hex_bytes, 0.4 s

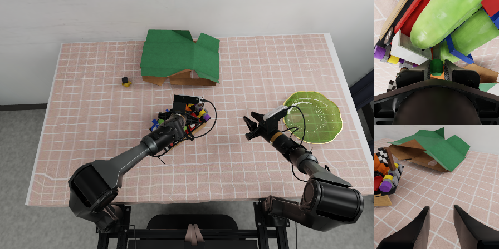R 227 799 350, -49 41 77, 84 0 54, 29. L -41 788 360, 5 81 58, -99 -4 14, 20. Camera 915, -2 93 37, 100 2 0

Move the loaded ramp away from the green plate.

800800800800800800B3A8AAA7779F8447E7838FFF
